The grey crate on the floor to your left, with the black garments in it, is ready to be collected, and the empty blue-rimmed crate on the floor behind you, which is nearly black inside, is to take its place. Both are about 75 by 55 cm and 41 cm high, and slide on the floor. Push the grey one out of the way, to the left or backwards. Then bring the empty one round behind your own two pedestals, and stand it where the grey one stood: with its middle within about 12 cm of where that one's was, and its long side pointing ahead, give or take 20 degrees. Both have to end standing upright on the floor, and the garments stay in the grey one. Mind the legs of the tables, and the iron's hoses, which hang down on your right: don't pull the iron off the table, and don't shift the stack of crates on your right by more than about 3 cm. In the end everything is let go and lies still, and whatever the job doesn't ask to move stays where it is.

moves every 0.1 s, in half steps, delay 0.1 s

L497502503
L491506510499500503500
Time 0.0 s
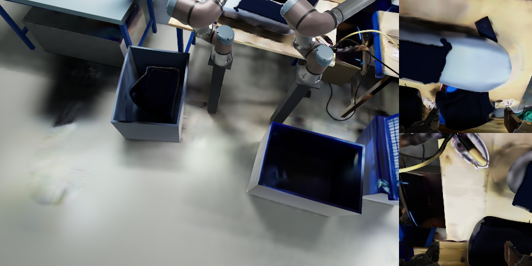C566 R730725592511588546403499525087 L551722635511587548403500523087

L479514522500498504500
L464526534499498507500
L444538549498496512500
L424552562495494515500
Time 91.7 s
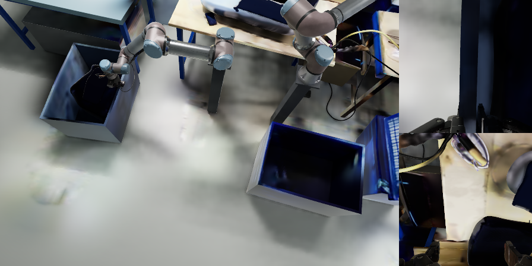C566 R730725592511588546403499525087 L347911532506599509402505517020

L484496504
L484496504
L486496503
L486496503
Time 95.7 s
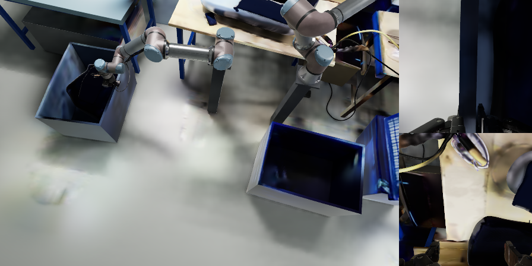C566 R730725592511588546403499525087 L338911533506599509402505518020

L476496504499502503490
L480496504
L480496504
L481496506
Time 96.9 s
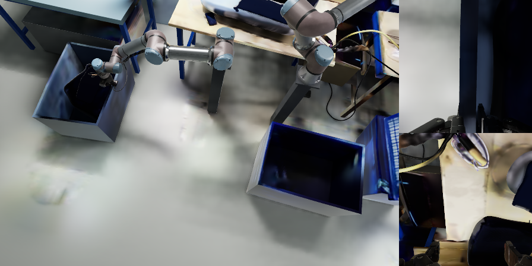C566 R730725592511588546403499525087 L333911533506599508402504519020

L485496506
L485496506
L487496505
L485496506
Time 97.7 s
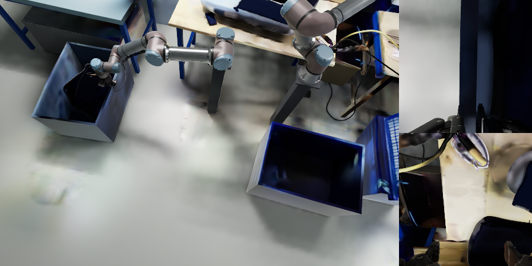C566 R730725592511588546403499525087 L331911533506599508402504519020

L489494505
L491494504
L492494506
L493496505
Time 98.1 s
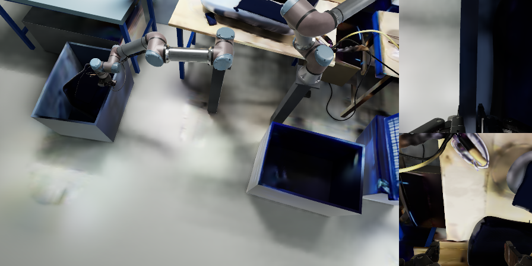C566 R730725592511588546403499525087 L330911533506599508402504519020

L493496505
L493496505
L493496505
L493496505
L493496505
L493496505
L493496505
L493496505
L493496505
L493496505
L495500504
L497502503
L502506504
L503510503
L505512502
L503510503
L503508501502502504490
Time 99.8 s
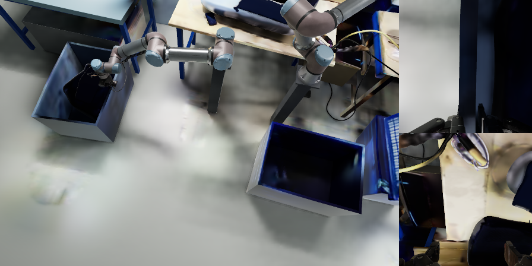C566 R730725592511588546403499525087 L332913533506599508402505519021

L503508501
L503508501
L501504502
L496500502
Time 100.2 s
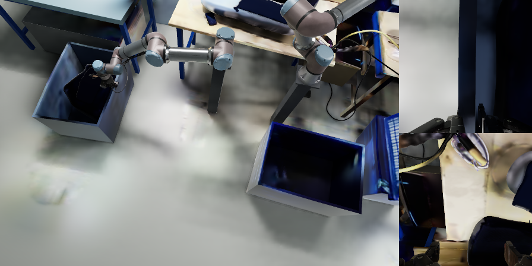C566 R730725592511588546403499525087 L333916533506599508402504520021

L494498502
L494494502
L496492502
L496492502
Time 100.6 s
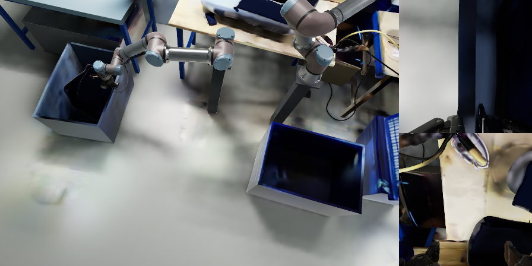C566 R730725592511588546403499525087 L334916533506599508402504520021

L499492503
L501492502
L501492502
L501492502501500502514
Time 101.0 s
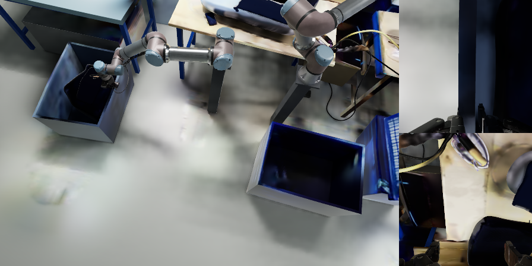C566 R730725592511588546403499525087 L334916533505600509402503520021

L498492501
L500500500
L500500500500500500500
L503510501500500500496
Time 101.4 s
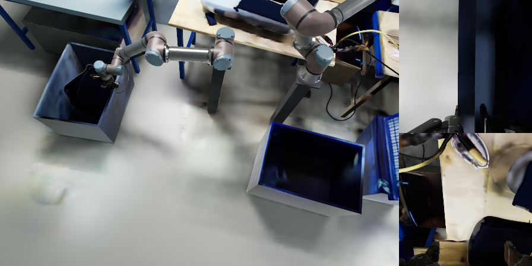C566 R730725592511588546403499525087 L334916533504600509402503520035

L503510501499500498488
L503510501499500498488
L503512501499500498488
L503512501
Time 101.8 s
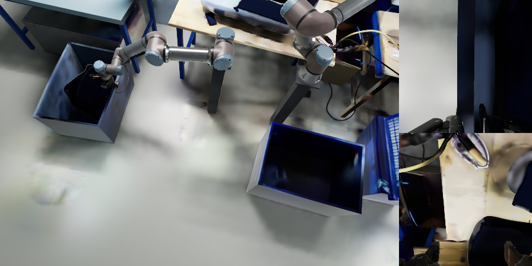C566 R730725592511588546403499525087 L334916533505600509402503520023

L504508500
L504508500
L504506500
L504506500
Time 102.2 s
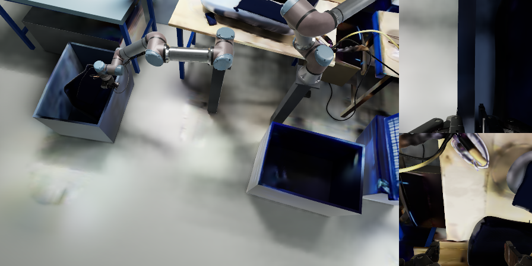C566 R730725592511588546403499525087 L334917533505600508402503520023

L504506500
L503506501
L503504501
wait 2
L501502502500500500529
L501500502500500500529
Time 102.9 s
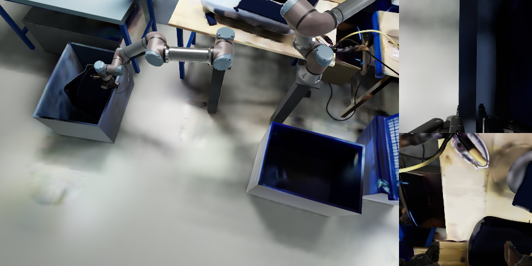C566 R730725592511588546403499525087 L334917533505600508402503520023

L500500500500500500529
L500498500500500500529
L500486500500500500513
L499474498
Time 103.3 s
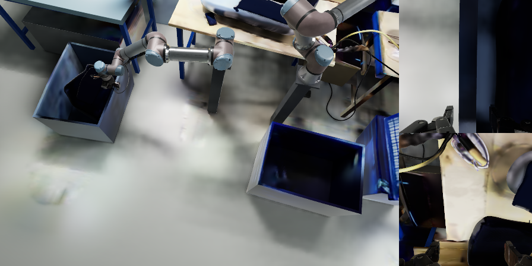C566 R730725592511588546403499525087 L334918533505600508402503520051

L499462498
L494446500
L494442500
L494444500
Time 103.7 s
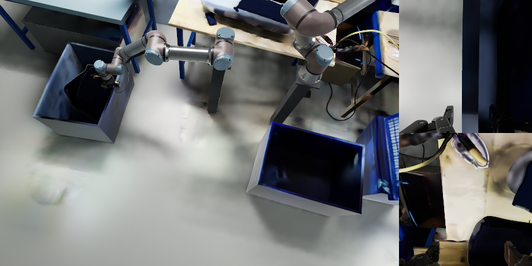C566 R730725592511588546403499525087 L335914533506599508402504520052

L493442499
L493442499
L494442500
L494442500
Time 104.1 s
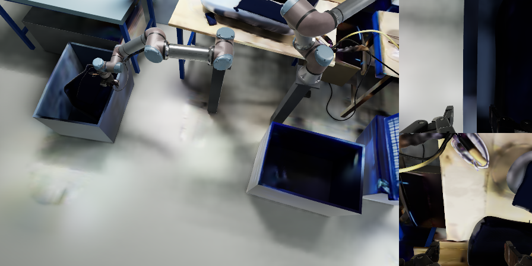C566 R730725592511588546403499525087 L335908533506600508402504520052

L496442500
L496444500
L496442500
L496442500
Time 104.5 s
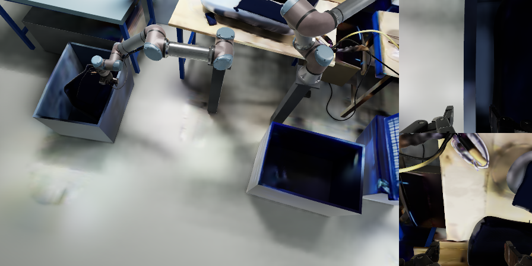C566 R730725592511588546403499525087 L335903533505600508402504520052

L496442500
L496442500
L496440500
L496444500
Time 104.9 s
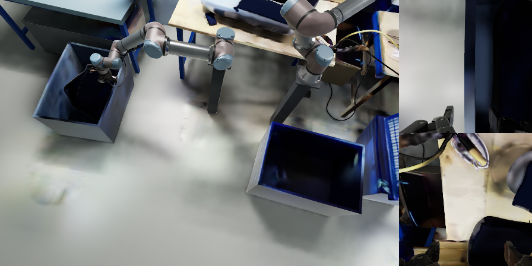C566 R730725592511588546403499525087 L335897533505600508402504520052

L496454500
L496466500
L496478500
L496484500
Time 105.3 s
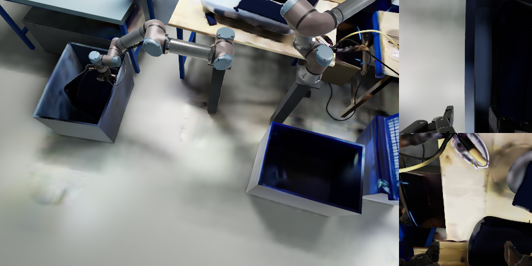C566 R730725592511588546403499525087 L335893533505600508402504520052

L496488500
L496490500
L496494500
L497496499
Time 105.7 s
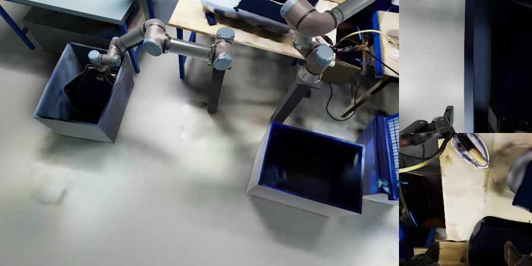C566 R730725592511588546403499525087 L334891533505600508402503520052

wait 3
L499502487
L500502452500496500500
L503502395498490501500
L509504326496482502500
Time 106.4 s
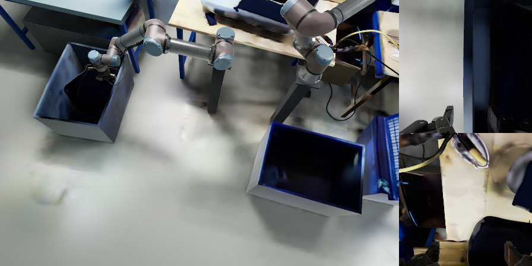C566 R730725592511588546403499525087 L334891531505600508402503520052

L523506251494474502500
L524508285496476502500
L544510232494470502500
L538508297496478502500
